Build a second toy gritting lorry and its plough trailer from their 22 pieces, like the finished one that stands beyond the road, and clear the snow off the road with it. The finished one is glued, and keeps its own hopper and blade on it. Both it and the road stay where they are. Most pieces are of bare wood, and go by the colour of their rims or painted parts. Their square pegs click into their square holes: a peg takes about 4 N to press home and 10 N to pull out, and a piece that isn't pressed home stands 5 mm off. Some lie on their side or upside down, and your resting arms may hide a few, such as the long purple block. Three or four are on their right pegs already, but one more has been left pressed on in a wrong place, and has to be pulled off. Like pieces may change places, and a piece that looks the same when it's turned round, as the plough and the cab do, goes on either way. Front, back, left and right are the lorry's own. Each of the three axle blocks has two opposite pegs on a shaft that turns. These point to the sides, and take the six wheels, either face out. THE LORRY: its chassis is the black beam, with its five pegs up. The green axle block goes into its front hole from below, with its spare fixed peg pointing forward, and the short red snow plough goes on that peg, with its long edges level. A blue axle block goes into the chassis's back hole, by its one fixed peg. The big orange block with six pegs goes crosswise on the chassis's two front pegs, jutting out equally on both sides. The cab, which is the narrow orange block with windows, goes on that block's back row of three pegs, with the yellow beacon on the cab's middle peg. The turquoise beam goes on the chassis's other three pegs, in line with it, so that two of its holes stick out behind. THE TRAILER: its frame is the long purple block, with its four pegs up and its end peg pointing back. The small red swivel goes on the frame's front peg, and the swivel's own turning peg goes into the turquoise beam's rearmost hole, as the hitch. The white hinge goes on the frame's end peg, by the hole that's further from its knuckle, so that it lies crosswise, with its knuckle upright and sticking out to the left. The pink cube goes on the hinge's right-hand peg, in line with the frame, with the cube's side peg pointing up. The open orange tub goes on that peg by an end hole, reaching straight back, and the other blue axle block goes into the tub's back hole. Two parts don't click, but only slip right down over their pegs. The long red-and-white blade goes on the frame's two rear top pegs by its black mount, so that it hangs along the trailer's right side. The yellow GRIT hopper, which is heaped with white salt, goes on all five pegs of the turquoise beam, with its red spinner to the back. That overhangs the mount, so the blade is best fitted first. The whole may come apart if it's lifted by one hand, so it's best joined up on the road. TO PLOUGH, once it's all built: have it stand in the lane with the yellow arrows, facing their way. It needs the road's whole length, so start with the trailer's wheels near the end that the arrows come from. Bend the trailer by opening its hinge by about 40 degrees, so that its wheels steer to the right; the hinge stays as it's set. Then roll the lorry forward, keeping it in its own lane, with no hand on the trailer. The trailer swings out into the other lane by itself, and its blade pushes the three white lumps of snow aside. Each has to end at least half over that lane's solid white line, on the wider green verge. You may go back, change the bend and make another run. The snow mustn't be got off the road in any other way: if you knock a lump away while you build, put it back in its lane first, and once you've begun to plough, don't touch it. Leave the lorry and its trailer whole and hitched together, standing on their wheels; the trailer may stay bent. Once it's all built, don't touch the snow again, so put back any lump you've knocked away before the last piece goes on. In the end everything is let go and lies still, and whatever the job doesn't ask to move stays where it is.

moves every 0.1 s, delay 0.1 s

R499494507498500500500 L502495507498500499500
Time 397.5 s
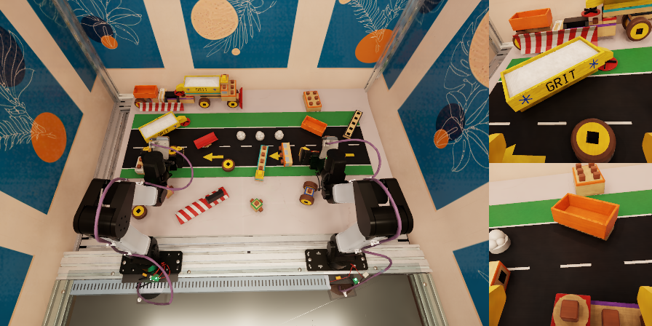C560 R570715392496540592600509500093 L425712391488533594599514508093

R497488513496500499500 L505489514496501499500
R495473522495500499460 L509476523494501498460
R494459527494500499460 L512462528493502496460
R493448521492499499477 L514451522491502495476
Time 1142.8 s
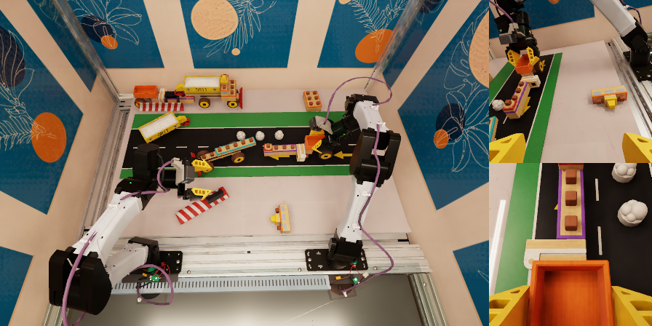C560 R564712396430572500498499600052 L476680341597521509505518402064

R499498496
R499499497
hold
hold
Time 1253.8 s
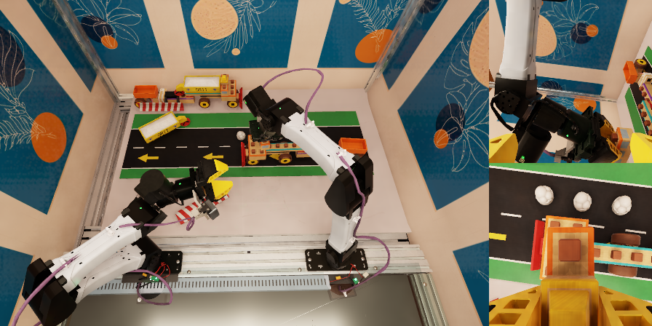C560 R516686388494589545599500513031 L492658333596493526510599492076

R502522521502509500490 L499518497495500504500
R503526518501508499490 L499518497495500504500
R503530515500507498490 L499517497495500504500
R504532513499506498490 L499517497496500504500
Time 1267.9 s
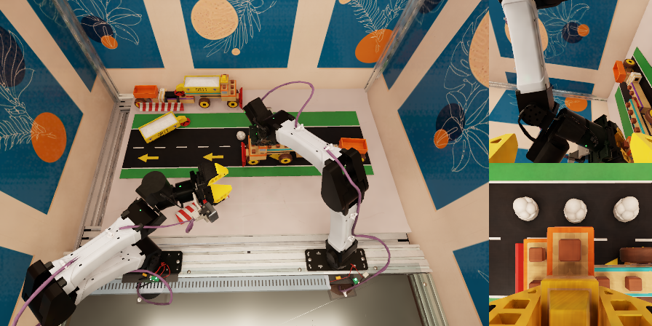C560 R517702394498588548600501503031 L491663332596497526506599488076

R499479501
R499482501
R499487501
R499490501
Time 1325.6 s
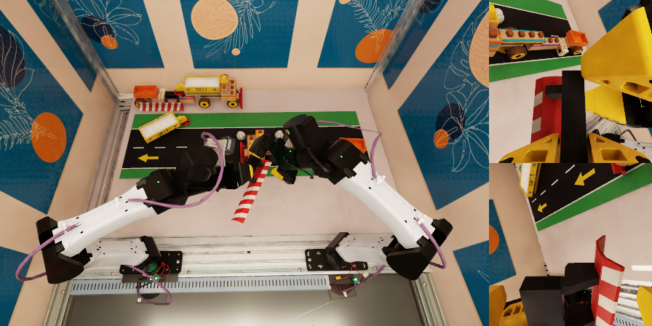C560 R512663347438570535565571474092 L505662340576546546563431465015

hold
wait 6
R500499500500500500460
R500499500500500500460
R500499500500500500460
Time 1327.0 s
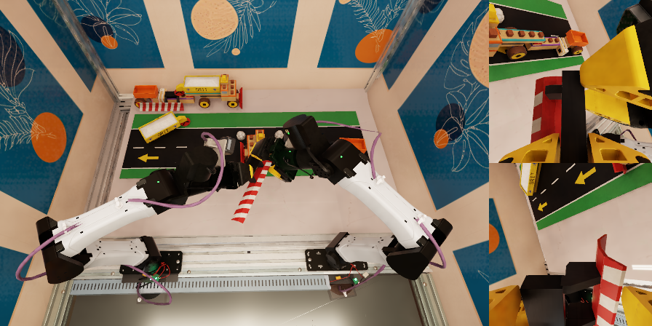C560 R512663347437570534565571474070 L505662340576546545563431465015

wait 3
L500500500500500500535
L500500500500500500535
L500501500500500500526
R501497499 L500503500
R502496499 L501504500
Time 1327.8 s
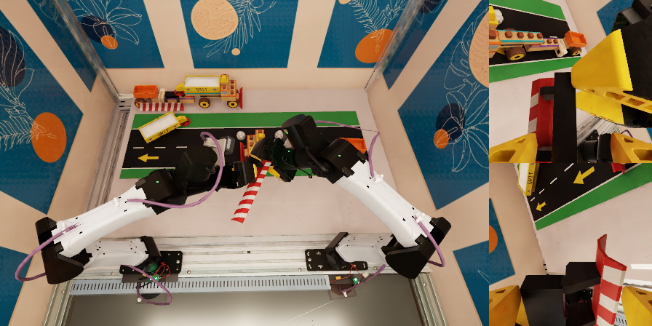C560 R511664347438571534566571473070 L505661340577545546562430464048

R502496499 L501504500
R502496499 L501504500
R502496499 L500504500
R501496499 L500504500
R501496499 L495501497
R501497499 L490498494
R501498499 L484495490
R501498499 L480496488
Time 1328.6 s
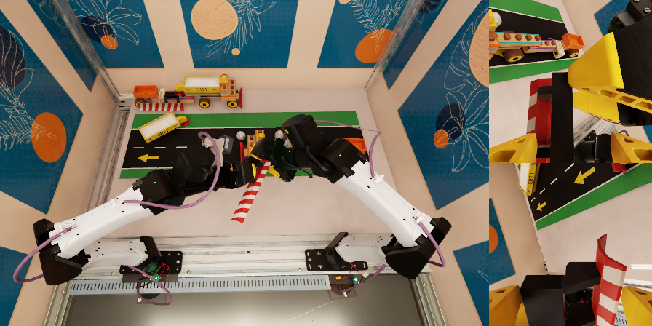C560 R511664347438570534566571474070 L503658338578542546560429463048

R501498499 L476498485498500504500
R501498499 L474499484497500505500
R501498499 L475500485497500505500
R501498499 L478501487497500506500
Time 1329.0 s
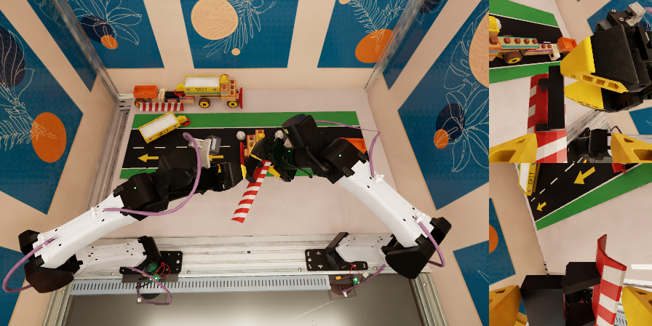C560 R511664347438570534566571474070 L496652334579539547558428462048

R503497507504499499490 L485499491496500506500
R506497515507499497490 L490497494496500507500
R509496527511498493490 L494496496496500507500
R512497538514497490490 L496500497496500507500
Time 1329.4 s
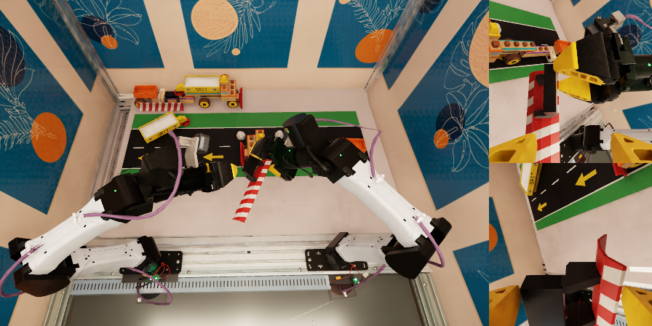C560 R513662350438570536567571478070 L492643332580537548557428461048

R514500545516497487490 L499512499495500508500
R517504547517496484490 L500521500495500509500
R514504536513497487490 L502523501495500509500
R517502537514497486490 L502521501495500508500
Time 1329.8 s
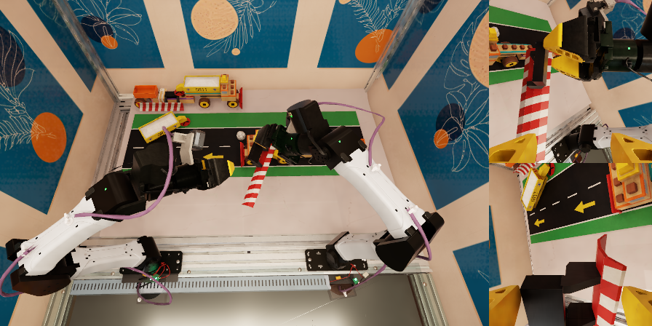C560 R516662362444570543575565491070 L491641331579538547558428462048

R520502540515497485490 L503520501496500507500
R518502536513498486490 L502518501496500507500
R521504538512498485490 L502517501496500506500
R523504540513497484490 L502517501496500506500
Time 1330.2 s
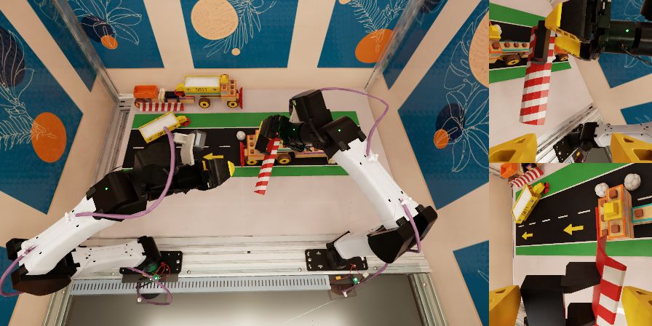C560 R521661370450571549582557501070 L491642331579539547558428462048

R520503535511498486490 L502517501496500506500
R520504533510498486490 L502517501496500506500
R520503532510498486490 L502517501496500506500
R517503526518482476490 L502517502496500506500
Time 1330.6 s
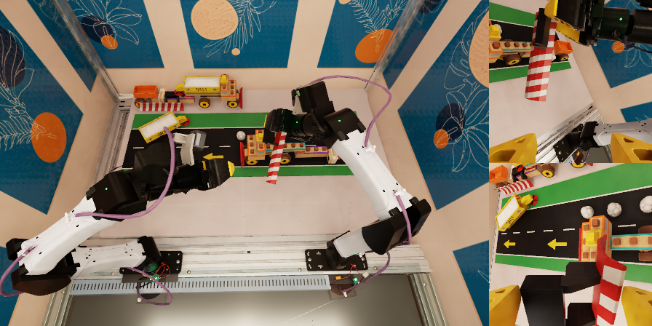C560 R526661379456572554588547509070 L491642331579539547558428462048

R513504519525467466490 L502517502496500506500
R507503512530454457490 L502515501497501506500
R504503510533448453490 L502512500498501505500
R504503510535446451490 L502511500498500504500
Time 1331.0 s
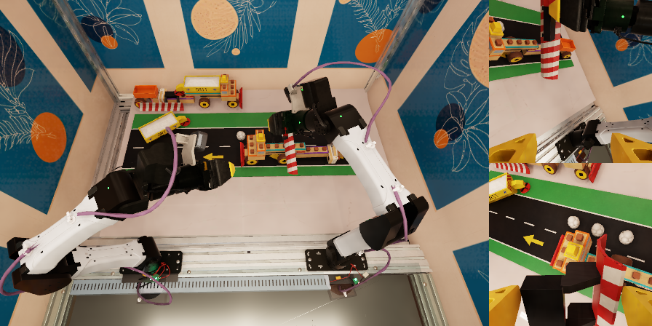C560 R529661382458572556585510551070 L491644331578542547560429463048

R505505509535445450490 L502511501498500504500
R513512517523459458490 L502510501498500504500
R520518524512473465490 L502511501498500504500
R529526531501485471490 L502511501498500504500
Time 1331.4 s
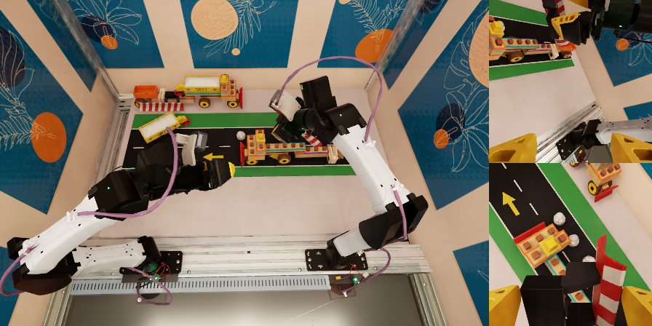C560 R530661384460573556548465580070 L491644331578542547560429463048

R534534530495491473490 L502510501498501504500
R530531520494495478490 L502510501498501504500
R530533515491495480490 L502510501498500504500
R531534515489495481490 L502511500498501504500
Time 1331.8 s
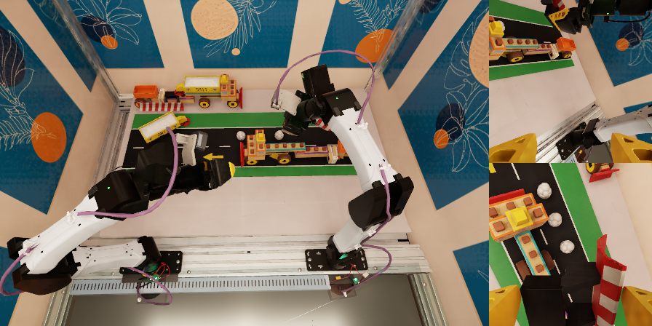C560 R537668392471581550533459585070 L491644331578542547560429463048

R530531515490496483490 L501510501498500504500
R532538514487496483490 L501510501498500504500
R533542510485495483490 L502510500498500504500
R530538509486495485490 L502510501498500504500
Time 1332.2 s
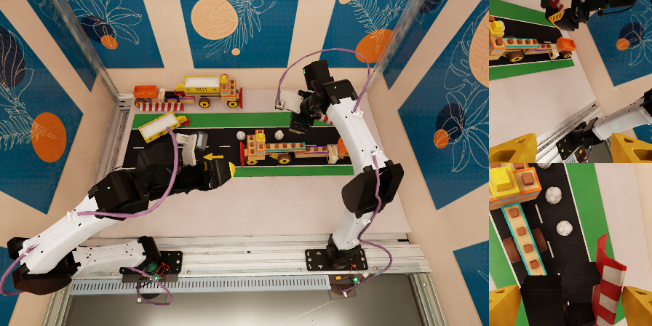C560 R544675399479588542523462590070 L491644331578542547560429463048

R532543506484495485490 L501510501498500504500
R533545503483494485490 L501510501498501504500
R531542502483495486490 L501510501498501504500
R533545500482495486490 L502510501498501504500
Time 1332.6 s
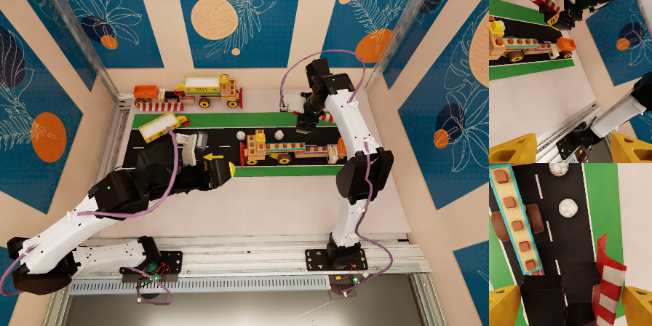C560 R552685403486594532514470594070 L491644331578542546560429463048

R534547498480494487490 L502510500498501504500
R531543495481495488490 L502510500498501504500
R531543493481495489490 L502510500498500504500
R528540489481495490490 L502510500498501504500
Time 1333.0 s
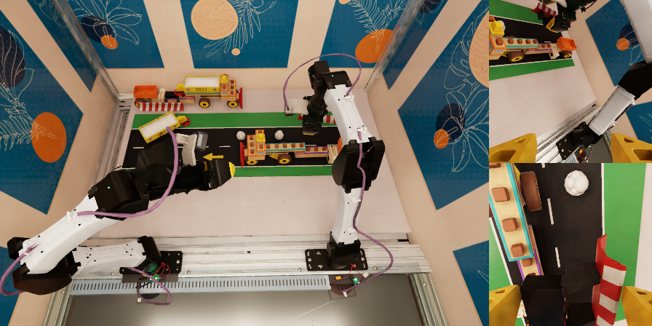C560 R558695407492597521507480598070 L491644331578542546560429463048

R526536487482495491490 L502510501498500504500
R524533487483496492490 L501510501498500504500
R522530485484497493490 L502510501498500504500
R520527485485498494490 L501510501498500504500
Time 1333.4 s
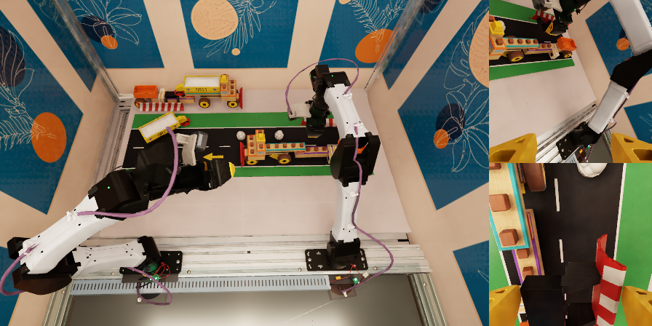C560 R563702407495599512501488599070 L491644331578542546560429463048

R518525484485498494490 L501510501498500503500
R516521484487499494490 L502510501498500503500
R515521484487499494490 L502510501498500504500
R515522483487500495490 L502510501498500504500
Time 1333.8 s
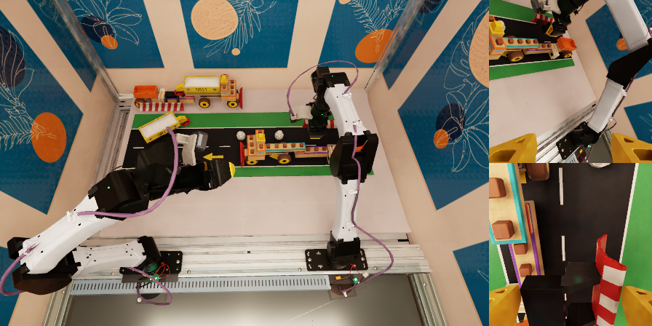C560 R564704407496599510499490600070 L491644331578542546560429463048

R515524482487500495490 L501510501498500503500
R515525483487501495490 L501510501498501503500
R514524482487501495490 L501510501498501504500
R513524482487501495490 L502510500498501504500
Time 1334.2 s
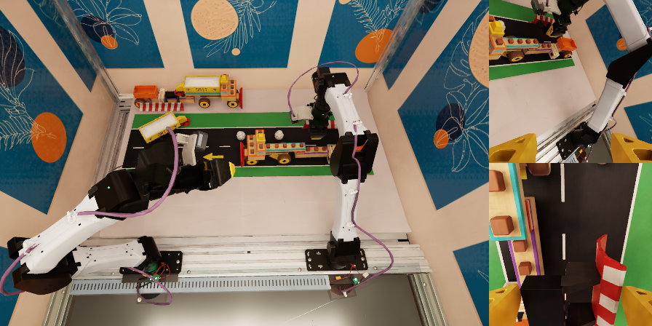C560 R565705407496600509498491600070 L491644331578542546560429463048

R512524482487501495490 L502510500498501504500
R512523482487501495490 L502510500498501504500
R512523482487501495490 L502510500499501504500
R512523482488501495490 L502510500499501503500
R512522482488502495490 L501509501499500503500
R512522482488502495490 L501509501499500503500
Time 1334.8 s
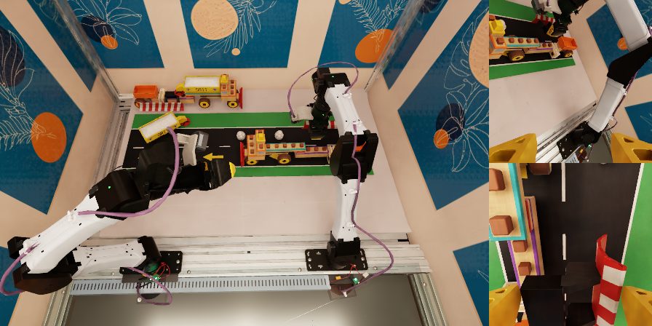C560 R565706407496600508497492600070 L491644331578543546561429464048

R512520484489502495490 L501509501499500503500
R512520484489502495490 L501509501499500503500
R512520484489502495490 L501509501499500503500
R512520484489502495490 L501509501499500503500
R512520484489502495490 L501508500
R510518485489501496490 L500507500
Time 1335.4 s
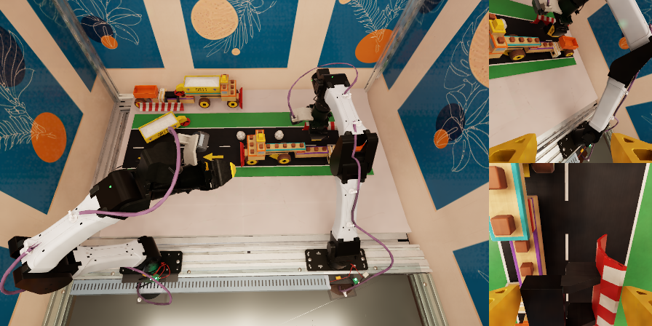C560 R566707406497600505497494600070 L492645332577544546561430464048

R508513487491501497490 L500505500
R504506490494501499490 L500505500
R502501492497500499490 L500505500
R501500493497500500490 L500504500
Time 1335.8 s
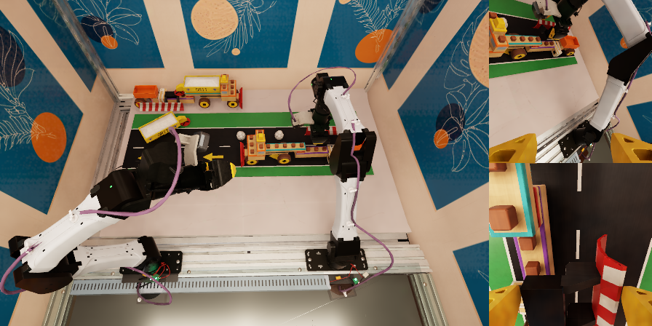C560 R568711405500600500498500600070 L491645332577544546561430464048

R501500493 L500504500
R500498495 L500504500
R501498495 L500504500
R501498495 L500504500
R501498495 L500504500
R501498495 L500504500
R501498495 L500504500
R501498495 L500504500
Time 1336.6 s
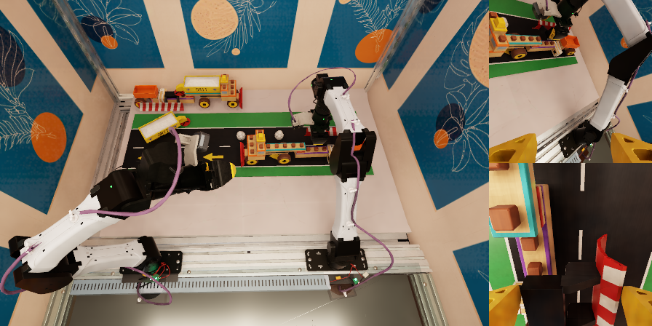C560 R568711404500600499498501600070 L491646332577544546562430464048

R500498496 L500502500
R500498498
R500498498
R500498499
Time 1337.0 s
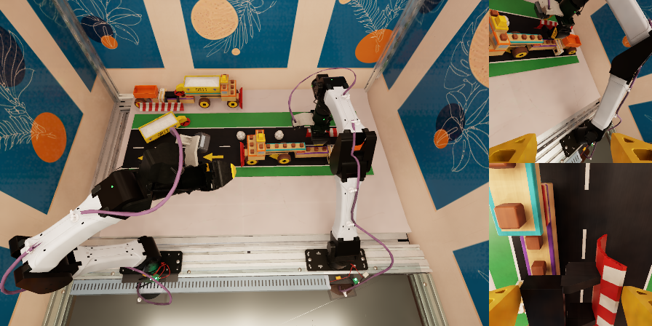C560 R568711403500600498498502600070 L491646332577545546562430464048

R500498499
R500501496501499499490
R501503494
R501504494503498499490
R500494500508497500490
R499488502510498500490
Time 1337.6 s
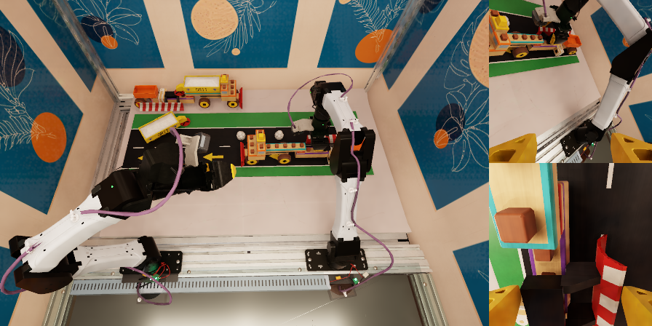C560 R569718400501600492498508600070 L491646332577545546562430464048

R499486501509498500490
R498488501507499500490
R498488501506499500490
R498488501505499501490
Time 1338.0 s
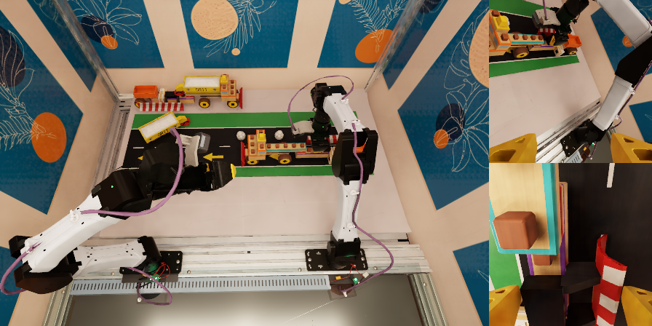C560 R569718399501600496498504600070 L491646332577545546562430464048

R497488501505499501490
R497488501504499501490
R498488501504499500490
R498488501504499500490
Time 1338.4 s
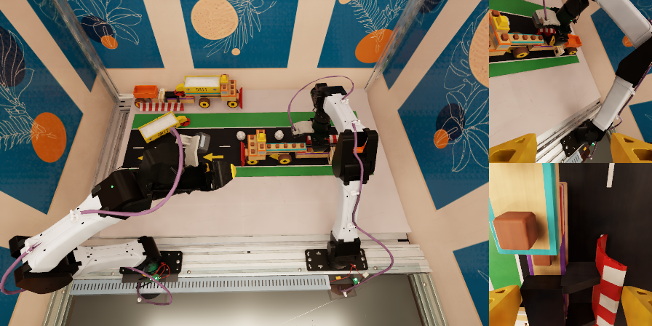C560 R569718399501600496498504600070 L491646331577545546562430464048

R498488501504499500490
R498488501504499501490
R498488501504499501490
R498488501504499500490
R498488501504499500490
R498488501504499500490
R498488501504499501490
R498488501504499501490
R498488501504499500490
R498488501504499500490
R498488501504499500490
R498488501504499501490
R498488501504499501490
R497488501504499501490
R498488501504499500490
R498488501504499500490
R498488501504499500490
R498488501504499500490
R498488501504499501490
R498494501504498501490
R498498501504498501490
R499501501504498501490
R499502501504498501490
R499502502504499501490
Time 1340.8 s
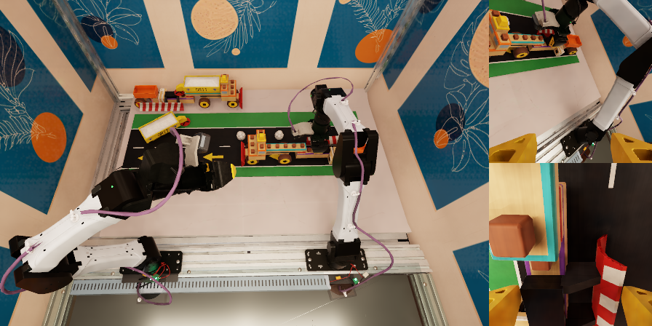C560 R569720399501600497497503600070 L491646332577545546562430464048

R499501502503499501490
R499503502
R499503501
R499502502
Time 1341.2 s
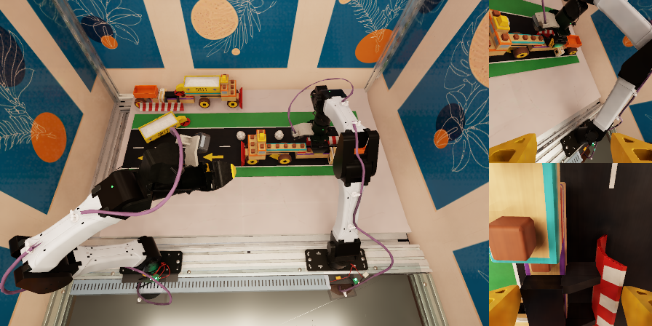C560 R569720399501600498497502600070 L491646332577545546562430464048

R499500502
R499499502
R499498502503499500490
R499498502
R499498502
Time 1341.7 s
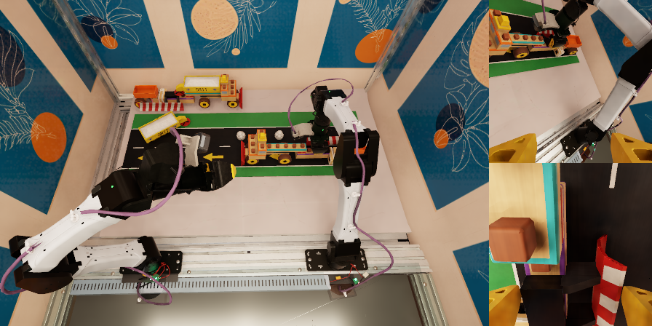C560 R569720399501600499496501600070 L491646332577545546562430464048

R499498502
R499499502
R499499502
R499499502
R499499502
R499499502
R499499502
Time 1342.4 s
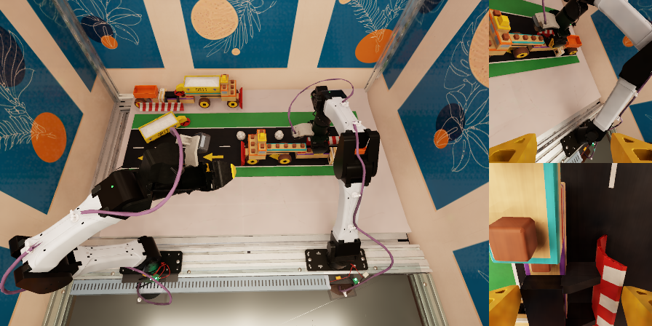C560 R569720399501600500496500600070 L491646332577545546562430464048

R499499502
R499499502
R499499502
R499499502
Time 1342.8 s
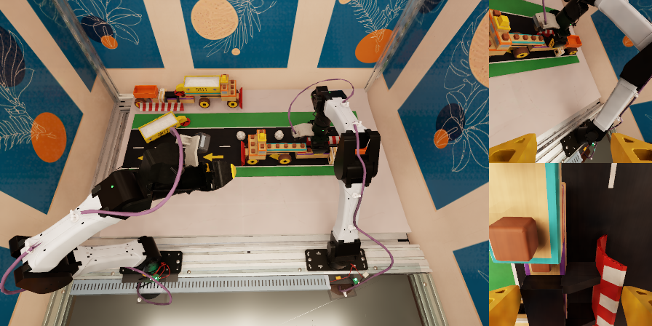C560 R569720399501600500496500600070 L491646332577545546562430464048

R499499502501500500524 L501503509502501504500
R499499502501500500524 L501506517504502508500
R500490502501500500520 L501511529506503513540
R499481502 L499515536507505516540
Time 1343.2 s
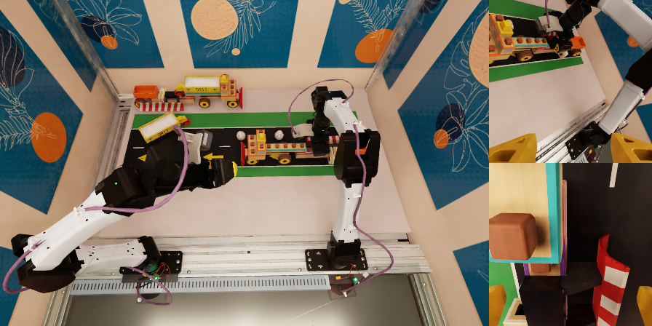C560 R569720399502600500496500600092 L492648337573549548568436463067

R499480503 L500511525505507513525
R499475502 L499512523505509512506
R500474499 L497512524505511513500
R499473497 L495513529505510513500
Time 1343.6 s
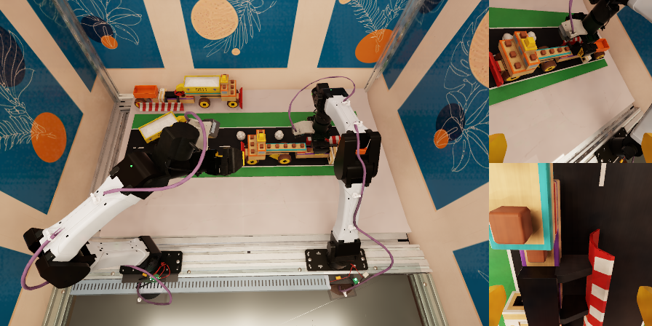C560 R569716400501600502495498600092 L491652348566556550576450458092

R499475496 L494516531503511514500
R500478495 L492518530502512513500
R500480494497501501500 L490518532502512513500
R500485494 L493513519501511508500
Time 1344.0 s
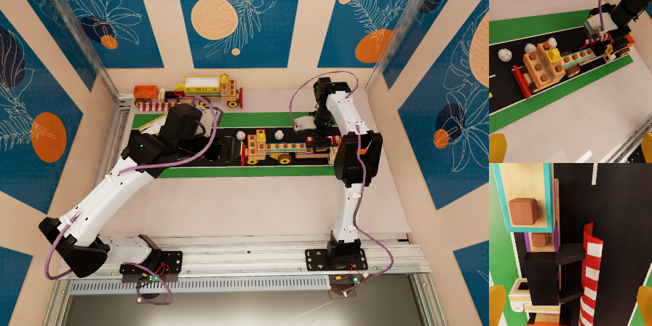C560 R569710401501600503495497600092 L488658361558564550580464453092

R499490495 L492513517501511507500
R499495495497501500500 L489514519500512507500
R499496496 L485516529500511508500
R499495498 L491514520499510506500
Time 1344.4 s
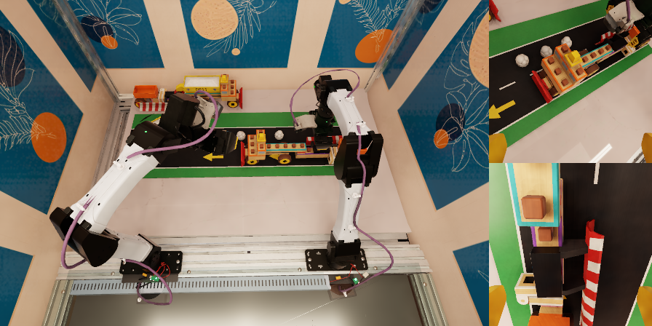C560 R569708400502600502495498600092 L483662371555569548581473447092

R499495498 L489516517499511505500
R499495498 L486515517499511505500
R499496498 L480516526499511505500
R500496499 L487514518498509503500
